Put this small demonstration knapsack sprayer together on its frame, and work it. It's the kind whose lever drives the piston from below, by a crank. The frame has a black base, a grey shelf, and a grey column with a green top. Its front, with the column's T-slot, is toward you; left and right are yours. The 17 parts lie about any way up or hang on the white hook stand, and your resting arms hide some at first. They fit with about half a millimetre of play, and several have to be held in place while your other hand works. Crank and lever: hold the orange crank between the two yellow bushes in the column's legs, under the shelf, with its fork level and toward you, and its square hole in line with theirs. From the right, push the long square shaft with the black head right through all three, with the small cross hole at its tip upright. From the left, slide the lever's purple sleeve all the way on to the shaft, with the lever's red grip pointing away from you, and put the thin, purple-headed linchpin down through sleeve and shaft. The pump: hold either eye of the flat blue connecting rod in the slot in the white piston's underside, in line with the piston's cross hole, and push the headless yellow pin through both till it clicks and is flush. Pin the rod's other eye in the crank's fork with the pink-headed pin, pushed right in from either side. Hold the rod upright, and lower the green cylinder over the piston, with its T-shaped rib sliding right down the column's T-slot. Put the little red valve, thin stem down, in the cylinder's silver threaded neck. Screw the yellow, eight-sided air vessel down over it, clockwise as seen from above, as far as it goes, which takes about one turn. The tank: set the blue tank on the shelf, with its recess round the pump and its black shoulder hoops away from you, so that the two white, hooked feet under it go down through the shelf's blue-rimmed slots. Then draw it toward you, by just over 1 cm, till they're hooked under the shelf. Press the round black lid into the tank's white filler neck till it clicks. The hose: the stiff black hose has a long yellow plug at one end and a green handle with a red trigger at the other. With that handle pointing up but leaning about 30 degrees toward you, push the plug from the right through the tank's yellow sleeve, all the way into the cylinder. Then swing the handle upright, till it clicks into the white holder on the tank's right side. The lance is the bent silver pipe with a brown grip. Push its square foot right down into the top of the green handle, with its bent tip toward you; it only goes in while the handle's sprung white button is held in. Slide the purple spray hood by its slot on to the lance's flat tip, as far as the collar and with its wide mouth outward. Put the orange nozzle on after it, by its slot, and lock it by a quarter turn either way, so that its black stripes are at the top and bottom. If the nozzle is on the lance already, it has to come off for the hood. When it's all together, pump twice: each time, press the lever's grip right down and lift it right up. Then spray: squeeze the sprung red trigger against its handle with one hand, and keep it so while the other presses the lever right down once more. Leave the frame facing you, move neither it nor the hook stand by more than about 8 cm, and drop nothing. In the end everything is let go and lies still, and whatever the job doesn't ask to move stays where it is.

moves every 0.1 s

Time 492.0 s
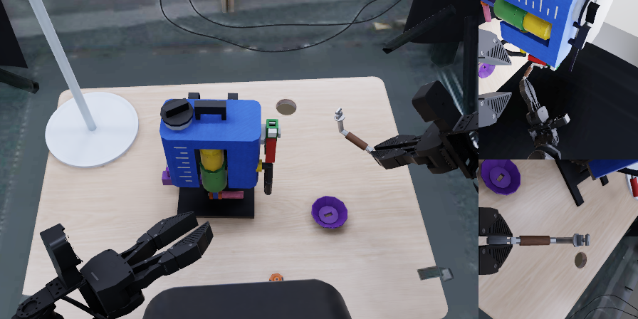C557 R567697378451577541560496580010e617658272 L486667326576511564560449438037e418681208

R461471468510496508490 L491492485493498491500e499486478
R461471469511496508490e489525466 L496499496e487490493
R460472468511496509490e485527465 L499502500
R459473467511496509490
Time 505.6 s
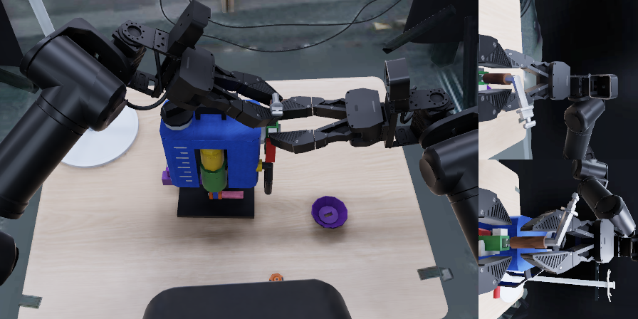C557 R514666372402520501501500600043e600667286 L516654373587549499498500400028e415644307

hold
hold
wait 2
R515497499 L490495500
R530495499 L480490500
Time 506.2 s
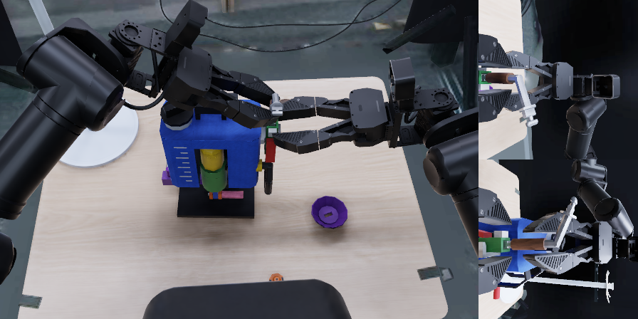C557 R516665371402520500500500600043e601667286 L515654373587549499498500400029e414644307

R538514496498508494540 L475484501
R536534490495514488540 L477482501
R532547480494516485540 L487487501
R531550479494517484524 L496494500
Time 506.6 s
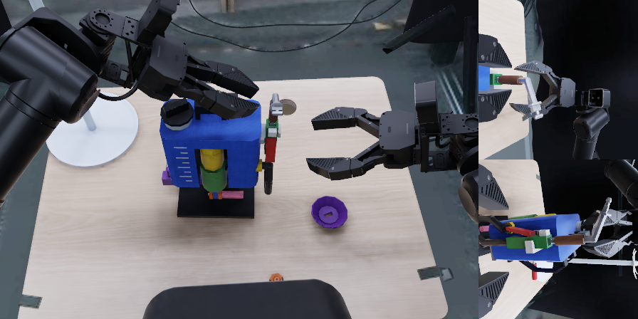C557 R531677368408536519521503598085e612664271 L507649373587549499499501400029e409641305

R530553477493517484513 L500498498
R530552478493516484506e511500458 L500498499
R529552477493516484500e505502461 L500499499
R528549479494517485500
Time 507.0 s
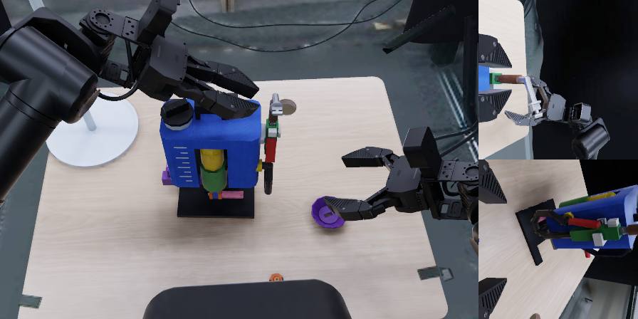C557 R542695362424555534543504590094e617664257 L507649373587549499499501400029e409641305

R528550478494517485500
R528550478494517485500
R515530485496510492500
R502509492498502499500
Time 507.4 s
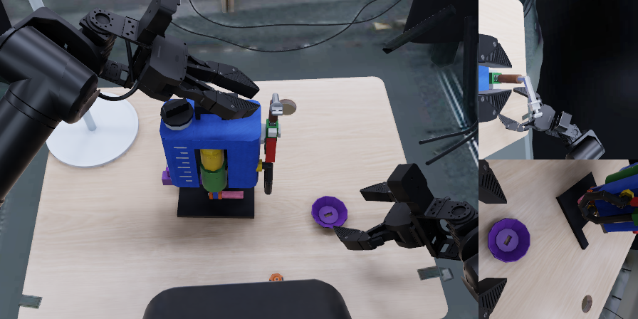C557 R552712355444570543561500579094e617665247 L507649373587549499499501400029e409641305

hold
hold
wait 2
R495510505
R489518508
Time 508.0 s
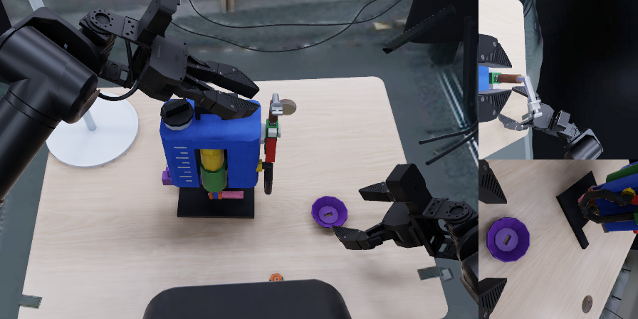C557 R551715356443570543561501579094e616665248 L507648373587549499499500400029e409641305

R488517507
R490513507
R492511507
R492510506
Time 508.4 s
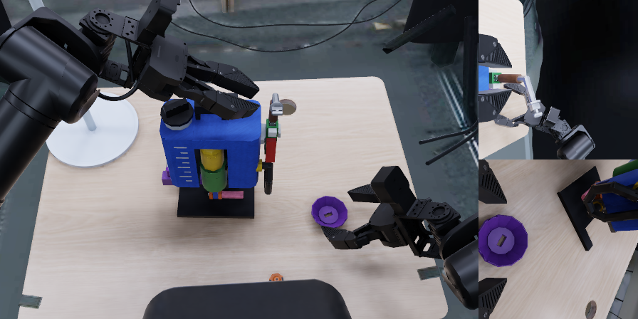C557 R548720358443570543561501579094e614668250 L507648373587549499499500400029e409641305

R493508505
R496505504
R496504503
R496504504
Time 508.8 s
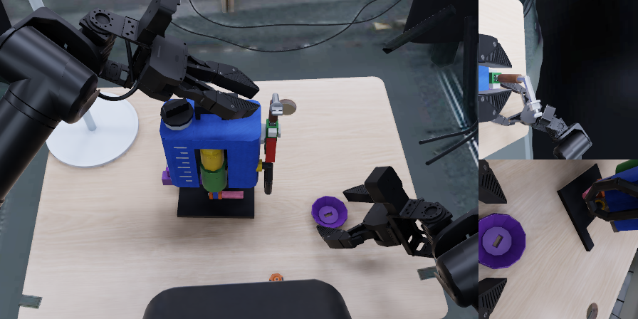C557 R546722359443570543561501579094e613669252 L507648373587549499499500400029e409641305

R495505504
R495505505
R497503503
R499501502501500500460
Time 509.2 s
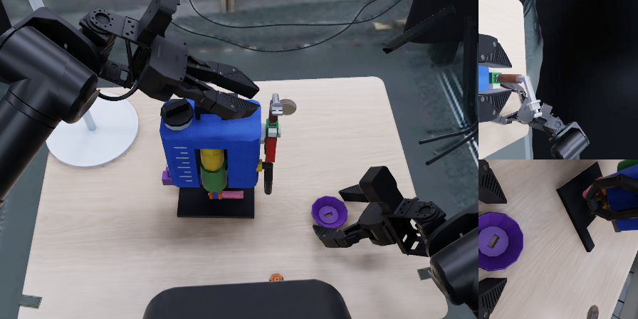C557 R545724361443570543561501579091e612670253 L507648373587549499499500400029e409641305

R500500501501501500460
R500501500500501500460
R499500500500500500460
R499500500500500500460
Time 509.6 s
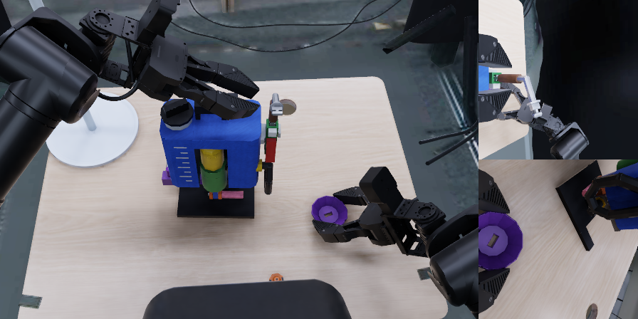C557 R545724361443570544562500579073e611670253 L507648373587549499499500400029e409641305

R500500499500500500460
R500500500
R500500500
R499500500
hold
R499485500
R500470500
R501458495504501500490
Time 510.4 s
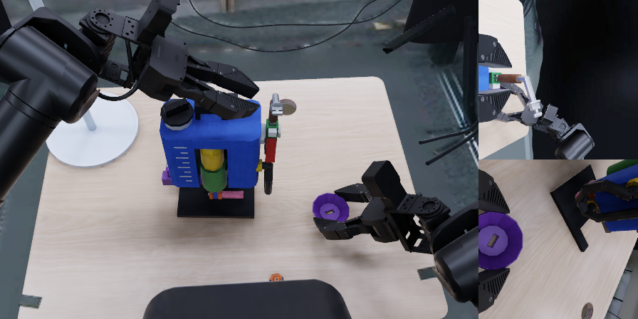C557 R545717360443570544562501579073e612669251 L507648373587549499499500400029e409641305

R503458487507502500490
R505474465514504502490
R508487449520506503490
R503492442518507504490
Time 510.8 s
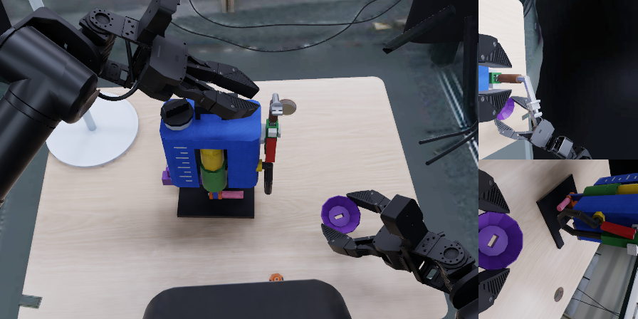C557 R546704348445555563567484573073e611666228 L507648373587549499499500400029e409641305

R498483451519507504490e470476410
R486467475518507504490e471487444
R479459492516507504490
R472447505517505504490
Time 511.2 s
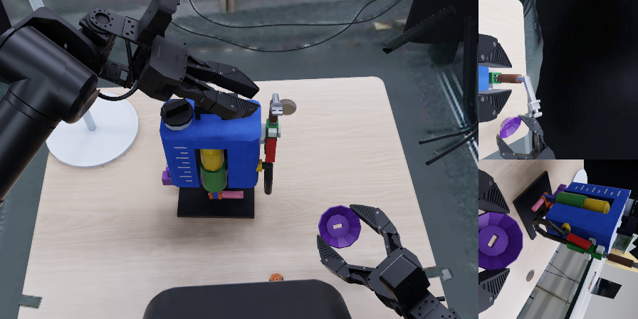C557 R541690340450533580574469559073e602661207 L507648373587549499499500400029e409641305

R471447509516504504490
R470445511516504504490
R471443511516504504490
R471444511516504504490e479525513
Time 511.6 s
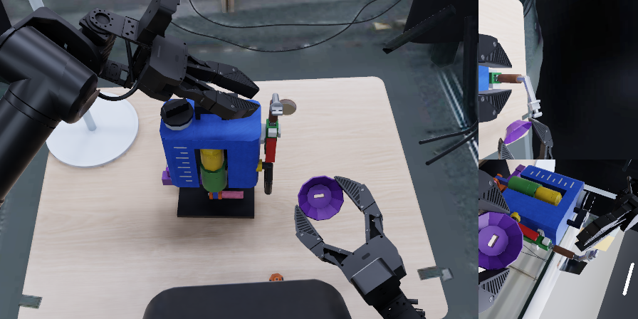C557 R531669345455512588579460546073e597667209 L507648373587549499499500400029e409641305

R471444512517505504490e476528518
R471444512517505505490
R470443511517504504490
R471442511517504504490
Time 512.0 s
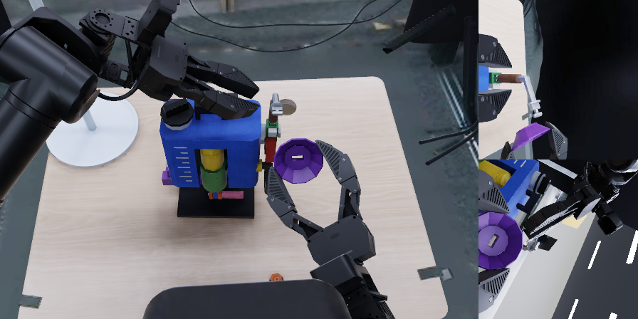C557 R520648349462489592584454530073e588678219 L507648373587549499499500400029e409641305

R471443511516504504490
R479465516511503503490
R487484522507501502490
R496496516503500501490e500506523
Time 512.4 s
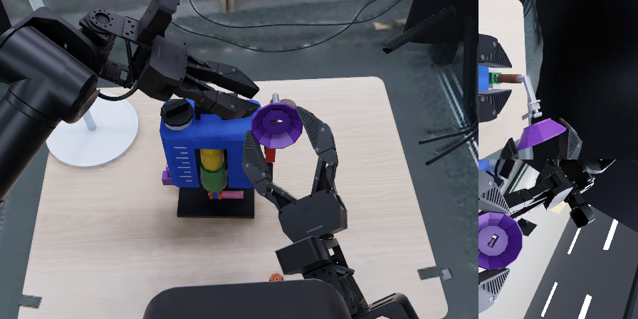C557 R513636356465476591586454521073e580685231 L507648373587549499499500400029e409641305

R500497506e505502512
hold
hold
hold
R501500500502500500490
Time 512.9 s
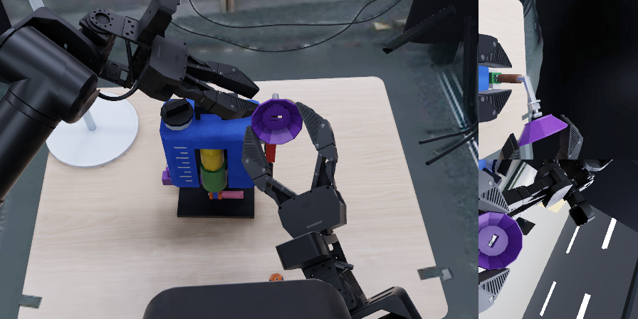C557 R513636357465474590587454521073e581686233 L507648373587549499499500400029e409641305

R503502501503500501490
R503504503
R502504504e508499507
R501503505e509499509
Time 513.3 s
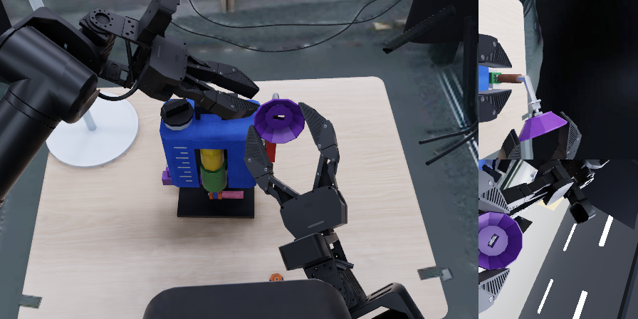C557 R514637358466472590587455519073e583685234 L507648373587549499499500400029e409641305

R499503506
R499504507
R500505508
R501506506
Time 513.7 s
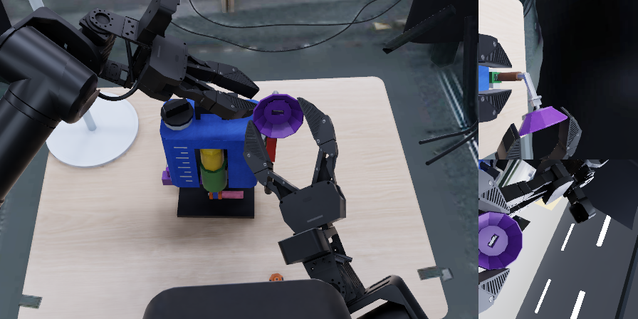C557 R514636360465471589587455519073e584685237 L507648373587549499499500400029e409641305

R501508507
R500509508e505500508
R500503506e506499508
R499501502
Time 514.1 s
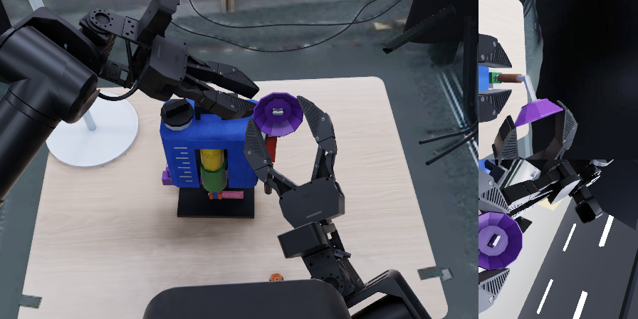C557 R514638362465472590587455519073e585685239 L507648373587549499499500400029e409641305

hold
hold
hold
R500501500499500500514
R500501501499500500514
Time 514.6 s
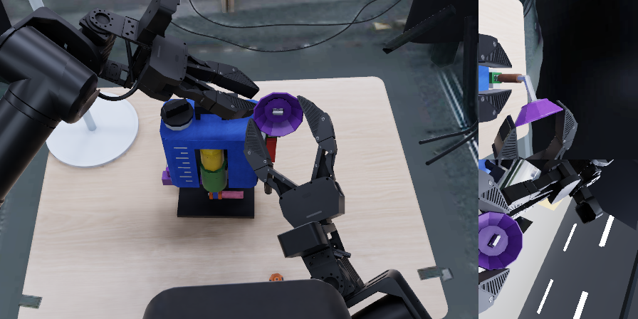C557 R514639362465473590587455520076e586685239 L507648373587549499499500400029e409641305

R500501500500499500513
R500499500501499500506
hold
hold
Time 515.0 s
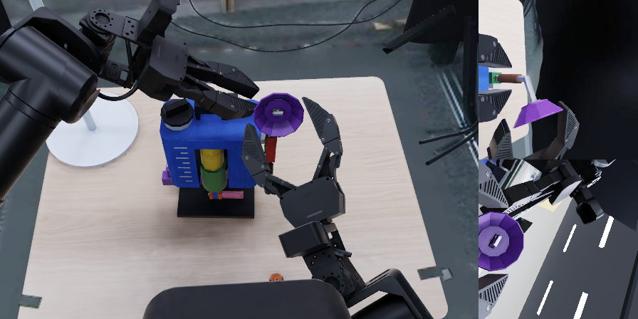C557 R514639362465472589587455520086e587685238 L507648373587549499499500400029e409641305

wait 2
R504503486
R509507473
R510518469495496497462
R509527471491492494462
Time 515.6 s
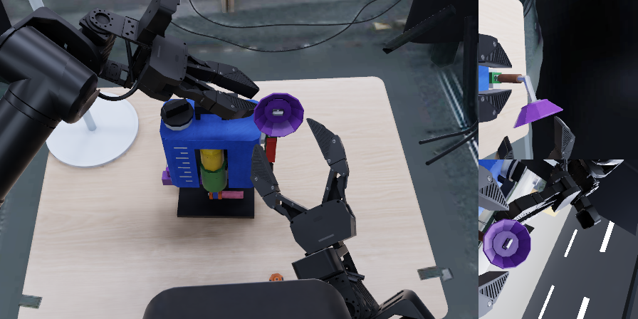C557 R517643353460476589585453525070e594679230 L507648373587549499499500400029e409641305

R508531477489488491469
R506535483487485490487
R506534486487485489500
R506533486487485489500
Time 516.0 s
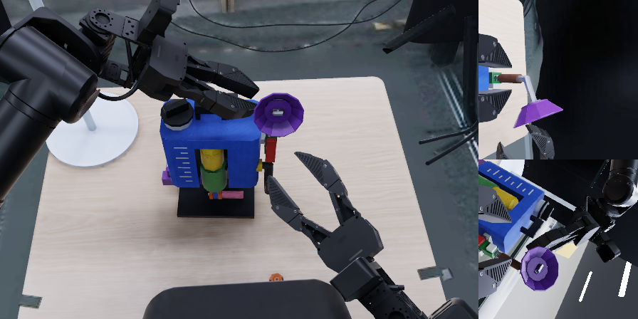C557 R518658346440499580570450552049e609667225 L507648373587549499499500400029e409641305

R506532486486484489500
R507532487486485489500e520479502
R507532488487485488500e517483507
R507534488487485489500
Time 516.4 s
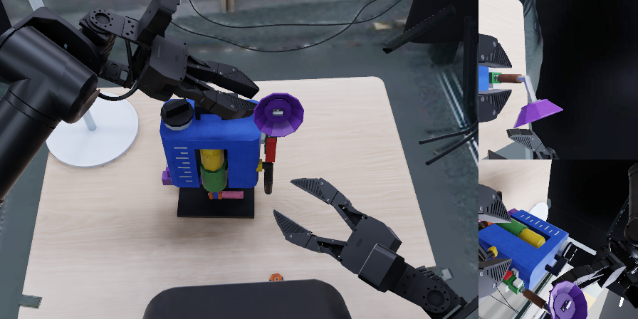C557 R520671339425525561547455576049e618659227 L507648373587549499499500400029e409641305

R507534489487485489500
R506534488487485489500
R506532489487484489500
R506533489487484489500
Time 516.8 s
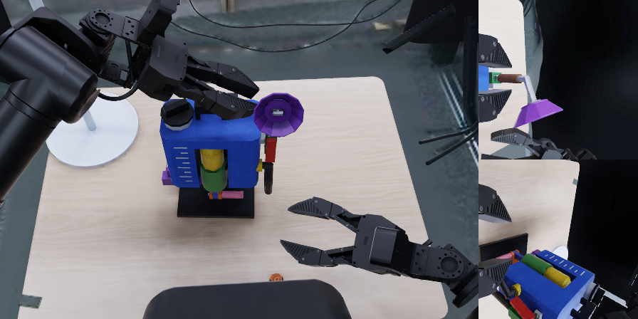C557 R521683334419544538524465591049e624653236 L507648373587549499499500400029e409641305

R506533490487485489500
R505533488487484489500
R505533488487484489500
R505533489487484489500e497502539
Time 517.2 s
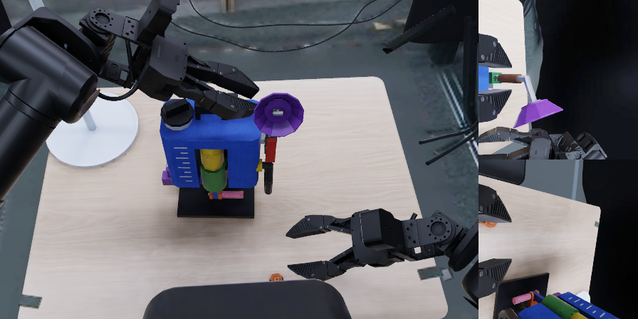C557 R524699327423563505494485599049e628648254 L507648373587549499499500400029e409641305

R504532489486484489500e489514536
R503530491487485490500
R500516497493492495500
R497504502
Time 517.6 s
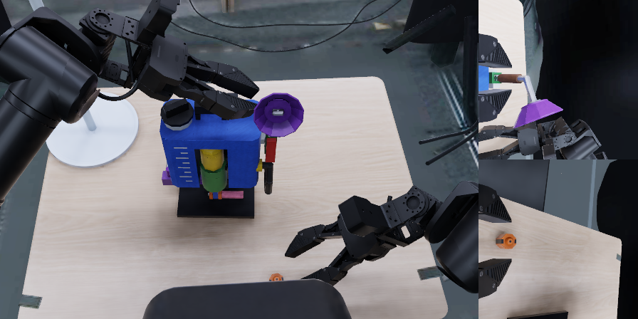C557 R525708324431570484477500597049e624653264 L507648373587549499499500400029e409641305

hold
hold
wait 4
R493510498
R487517497
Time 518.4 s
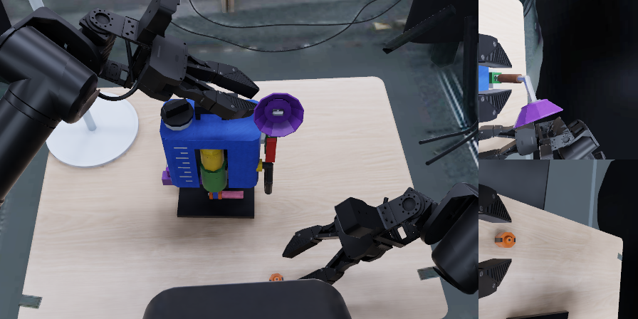C557 R524711324431571484478500597049e623654264 L507648373587549499499500400029e409641305

R486516496
R489513498
R490511498
R491510498
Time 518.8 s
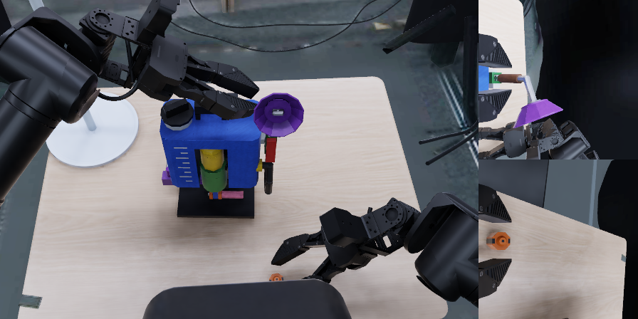C557 R519716323431570484477501597049e620659265 L507648373587549499499500400029e409641305

R493507498500501500500
R495505499
R495504498
R494505498
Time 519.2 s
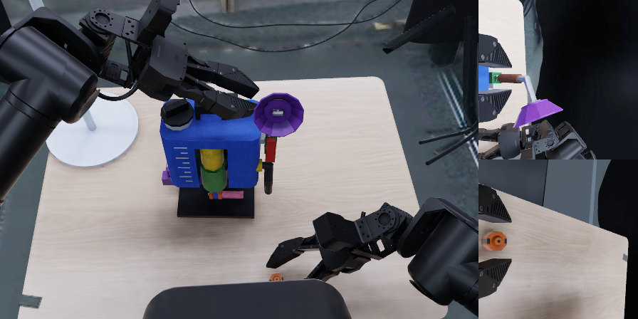C557 R517719322431570484478501598049e618660265 L507648373587549499499500400029e409641305

R495505499
R495505499
R497503500
R498501500500500500460
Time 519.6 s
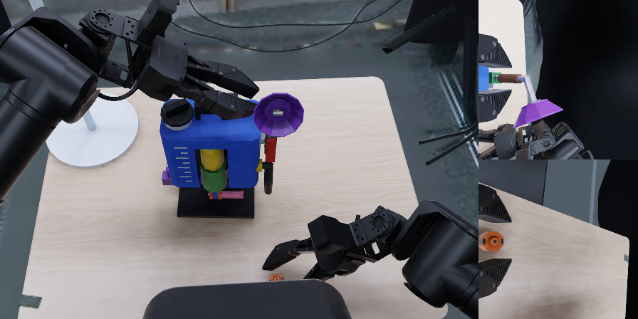C557 R516720322431570484478501598045e617662265 L507648373587549499499500400029e409641305

R500500500500500500460
R500500500500500500460
R500500500500500500475
R500500500500500500475
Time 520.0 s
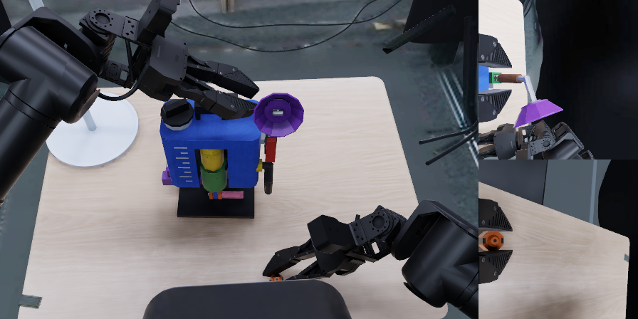C557 R516720322431570484478501598025e617662265 L507648373587549499499500400029e409641305

R500500500500500500475
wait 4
R500485500
R500469500
R499457503503500501490
R499455504506500501490
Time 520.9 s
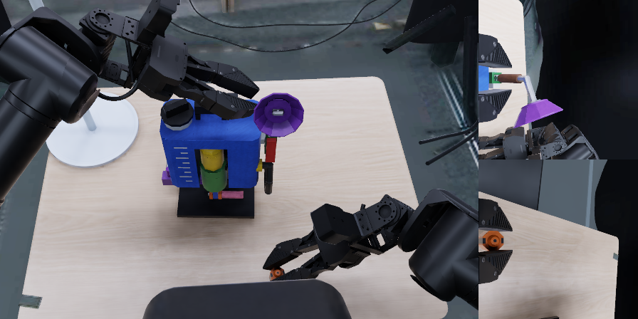C557 R515708322430570485479500598025e620658266 L507648373587549499498500400029e409641305

R499453508512502501490
R499452511517503501490
R499453510519503501490
R499455509519503502490e509489487
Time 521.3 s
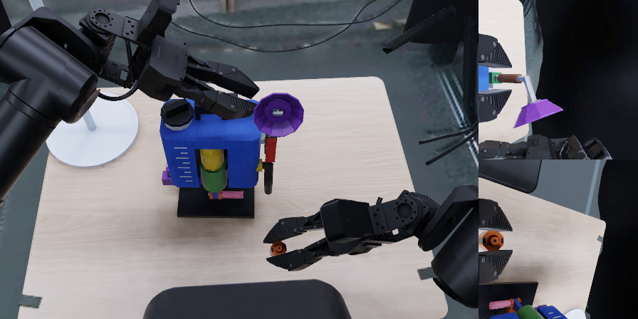C557 R515689327429570505484476596025e625651264 L507648373587549499498500400029e409641305

R498455509519503502490e507493487
R498455510519503502490
R498455510520503501490
R498455510520503501490
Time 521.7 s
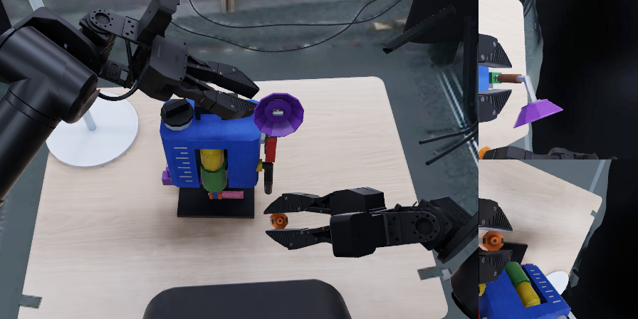C557 R514671332428563528489450586026e627649260 L507648373587549499498500400029e409641305

R498455509519503501490
R498455510519503502490
R498455510519503502490
R497455510519503502490
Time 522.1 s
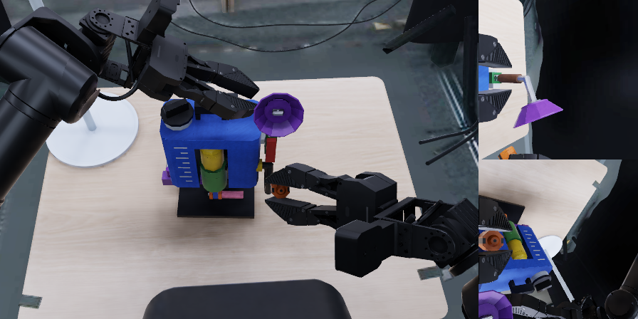C557 R513653337428551547495429570026e627648259 L507648373587549499498500400029e409641305

R497455512520503502490
R497456514520503502490
R497465521517503501490
R497474527515502501490
